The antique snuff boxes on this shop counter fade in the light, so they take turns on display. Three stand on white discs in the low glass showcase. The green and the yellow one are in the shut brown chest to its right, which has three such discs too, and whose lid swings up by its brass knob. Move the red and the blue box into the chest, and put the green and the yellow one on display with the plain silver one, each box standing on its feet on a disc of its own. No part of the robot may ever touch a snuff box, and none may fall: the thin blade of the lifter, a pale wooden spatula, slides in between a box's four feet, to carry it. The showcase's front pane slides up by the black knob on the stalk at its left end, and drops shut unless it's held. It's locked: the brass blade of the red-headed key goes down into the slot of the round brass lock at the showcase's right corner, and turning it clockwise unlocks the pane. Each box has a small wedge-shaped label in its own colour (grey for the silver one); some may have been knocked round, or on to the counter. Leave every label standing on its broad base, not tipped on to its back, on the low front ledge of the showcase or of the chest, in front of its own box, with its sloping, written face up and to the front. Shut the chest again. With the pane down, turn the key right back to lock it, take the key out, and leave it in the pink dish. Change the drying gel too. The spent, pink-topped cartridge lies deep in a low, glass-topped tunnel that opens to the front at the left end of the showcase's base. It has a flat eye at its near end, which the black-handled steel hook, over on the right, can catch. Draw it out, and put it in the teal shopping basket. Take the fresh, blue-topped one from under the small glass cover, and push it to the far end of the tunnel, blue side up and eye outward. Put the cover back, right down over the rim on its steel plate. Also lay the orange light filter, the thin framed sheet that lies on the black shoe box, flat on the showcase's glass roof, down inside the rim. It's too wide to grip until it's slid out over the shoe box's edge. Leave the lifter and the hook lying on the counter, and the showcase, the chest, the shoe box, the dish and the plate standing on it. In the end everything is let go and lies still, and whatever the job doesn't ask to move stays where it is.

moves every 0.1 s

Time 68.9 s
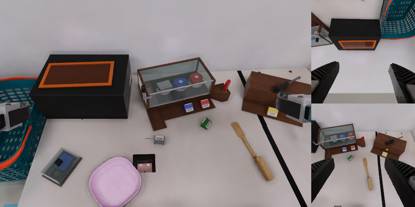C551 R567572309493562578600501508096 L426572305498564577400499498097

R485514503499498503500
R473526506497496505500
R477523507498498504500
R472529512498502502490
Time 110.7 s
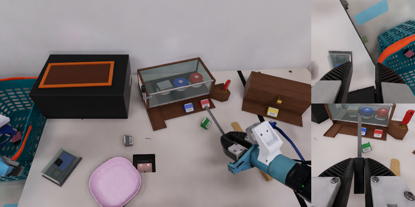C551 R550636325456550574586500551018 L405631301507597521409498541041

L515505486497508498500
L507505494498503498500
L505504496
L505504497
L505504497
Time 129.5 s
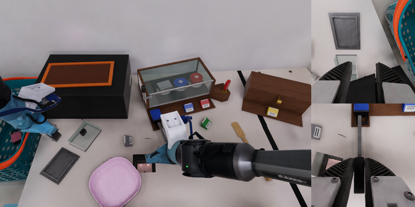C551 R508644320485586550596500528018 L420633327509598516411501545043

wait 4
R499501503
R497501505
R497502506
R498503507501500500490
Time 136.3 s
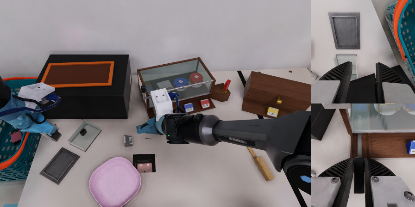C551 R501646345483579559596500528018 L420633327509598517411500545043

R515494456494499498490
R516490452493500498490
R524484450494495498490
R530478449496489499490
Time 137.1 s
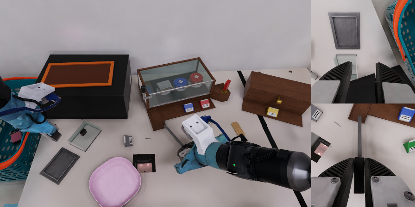C551 R522645318468581548582498557018 L420633327509598517411500545043

R510526489503487504490
R501520495501492504490
R496512498502496502490
R497508498
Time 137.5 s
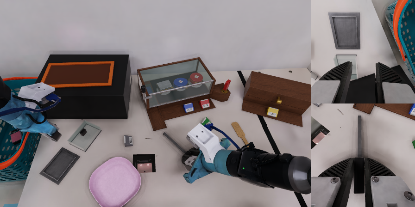C551 R523650316461580546575499566018 L420633327509598517411500545043

R499506497
R501505497
R501505497
R501505496
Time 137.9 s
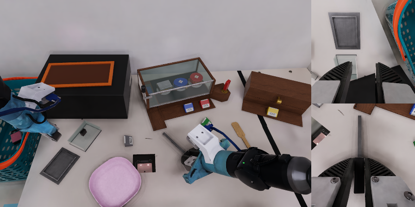C551 R522650316460579547576500565018 L420633327509598517411500545043

R501504497
R501504497
R501503497
R501503497
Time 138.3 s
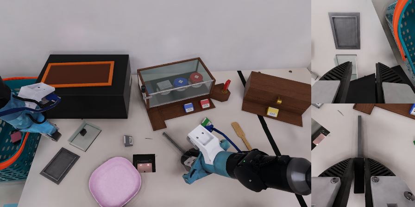C551 R522650316460578547576500564018 L420633327509598517411500545043

R502503498
R502503498
R501503498
R501502498
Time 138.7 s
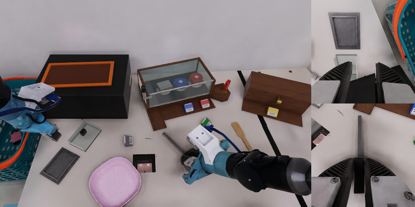C551 R522650316460578548576500564018 L420633327509598517411500545043

R501502498
R501502498
R501502498
R501502498
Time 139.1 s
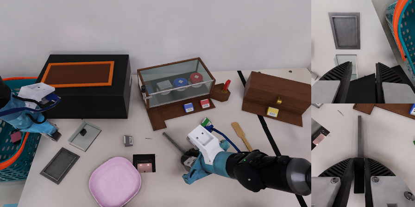C551 R522650316460578548576500564018 L420633327509598517411500545043

R501502498
R501502498
R501502498
R501502498
R501502498
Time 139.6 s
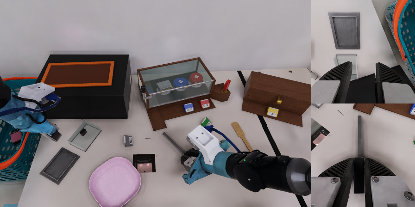C551 R522651316460578548577500564018 L420633327509598517411500545043

R501502498
R501501499
hold
R501501499500500500517
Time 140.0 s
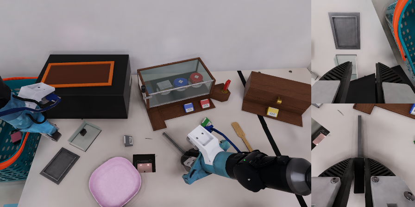C551 R522651316460579547576500564019 L420633327509598517411500545043

R501500500500500500517
R500500500500501500514
R500498503
R501498503
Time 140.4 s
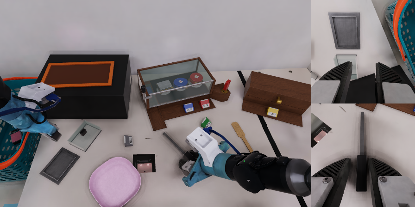C551 R522651315460579546575499566033 L420633327509598517411500545043

R501498503
R501498503
R503486500 L511504506500501500495
R506474497500501502500 L523508512501501500495
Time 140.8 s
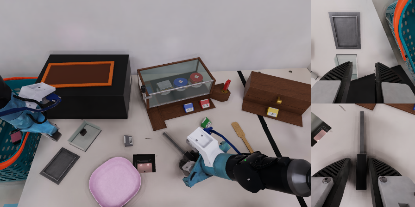C551 R523651313461581544575500566033 L421633327509598517411500546040

R506466497 L536513519
R502460501504502503500 L544518524
R497465509507502504500 L541525523
R493471514508502504500 L535528522
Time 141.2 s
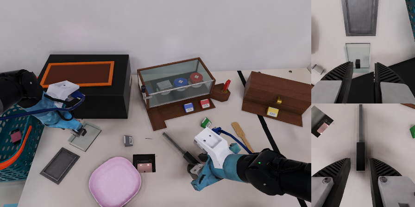C551 R528647309465584542576500565033 L435638333510598517411501547039

R489477514508500505500 L521528516
R488478514507500506500 L511527511
R487478514507500507500 L503519506
R487478514507500507500 L500514501
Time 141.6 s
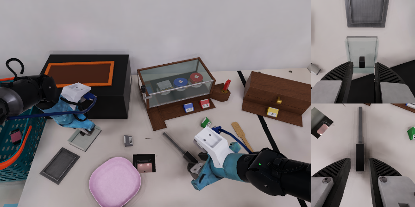C551 R527645310464583543576499565033 L439643337510598519411500546039

R489482511506500506500 L500510498
R492487508504500505500 L500508498
R495493505502500503500 L500508498
R498497502 L500508497
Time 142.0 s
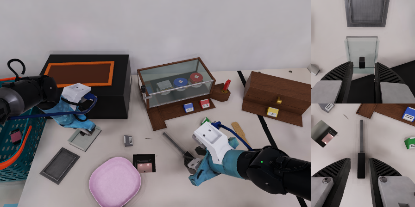C551 R525641312460579546576499565033 L439644337510598519411500546039

L499507497
L499505498
L500502500
hold
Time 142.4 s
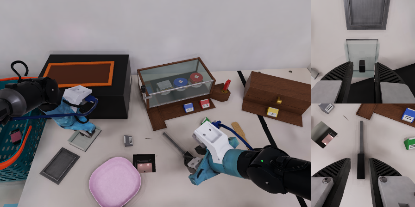C551 R525641313460579547576500565033 L439646337509598517411500546039

hold
hold
hold
L500500500500500500462
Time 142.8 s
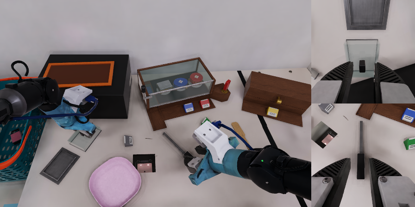C551 R525641313460579547576500565033 L439646337509598517411500546032

L500500500500500500462
L500500500500500500476
L500500500500500500491
L500500500500500500491
L500500500500500500491
L499487499
L498474498
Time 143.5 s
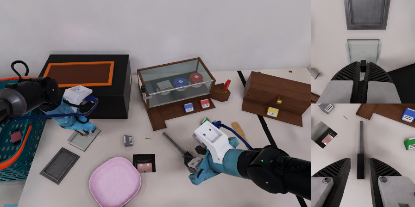C551 R525641313460579547576500565033 L439645337509598517411500546011

L489471483
L480471468
L472482454
L468492446
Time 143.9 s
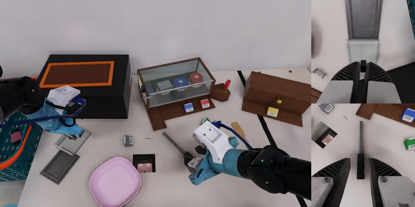C551 R525641313460579547576500565033 L432638327508598518411499545011

L471502447
L476506451
L486512469
L494515486
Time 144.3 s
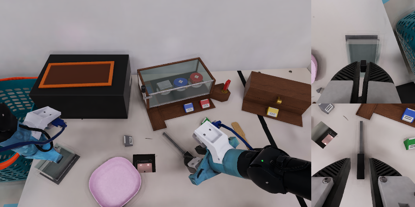C551 R525641313460579547576500565033 L424642312508599515411500546011

L499509499
L500502503
L501499503
L501498501
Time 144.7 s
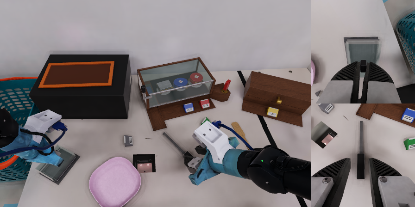C551 R525641313460579547576500565033 L424644312508598517412499547011

L501500501
L501502500
L501503501
L501504501
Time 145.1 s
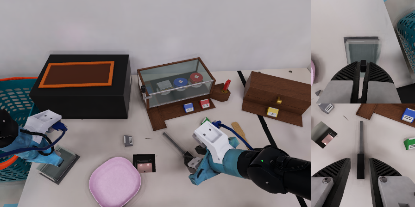C551 R525641313460579547576500565033 L424644313509598517412499547011

L501505500
L500506499
L500506499
L500506499
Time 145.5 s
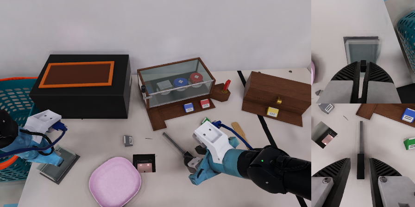C551 R525641313460579547576500565033 L424644313509598518412500547011

L501506499
L500506499
L500506499
L500506499
L500506499
L500506499
L500506498
L500507497
L502507498
L504506499
L502506500
L501506502
L499506501
L497506500
L498506499
L499506497
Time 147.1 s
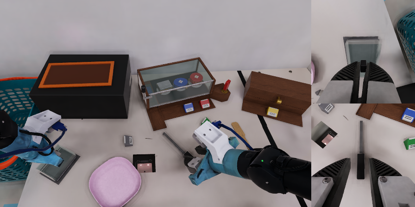C551 R525641313460579547576500565033 L424644313509598518412499547011

L500506498
L502506499
L502506499
L501506499
L500506499
L500506499
L501506499
L501506499
L500506499
L500506499
L500501499
L500497499
L503497499
L507497498
L507498498
L504498498
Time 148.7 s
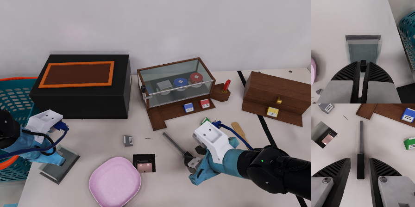C551 R525641313460579547576500565033 L425644313509598518411500546011

L501498497
L500498497
L500498497
L500498497
L501498497
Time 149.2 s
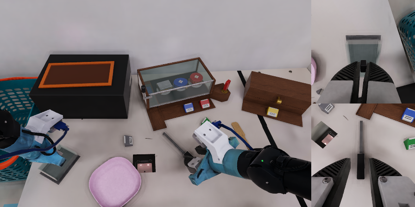C551 R525641313460579547576500565033 L425644313509598518411500546011

L501499498
hold
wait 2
L500501500
L500503500
